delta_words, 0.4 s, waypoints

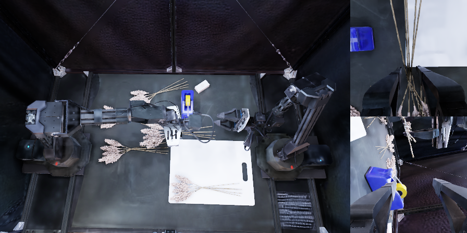R 178 853 301, -100 -6 3, 6 -99 12, 54. L 9 848 241, 30 95 0, 2 -1 -100, 21. Camera 971, 0 94 34, 100 0 0

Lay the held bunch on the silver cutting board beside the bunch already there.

R right 1 down 1 near 8 tipnear 36 ccw 3 tipright 1 open 1 L right 104 down 19 near 100 tipnear 2 cw 2 tipright 2 close 21
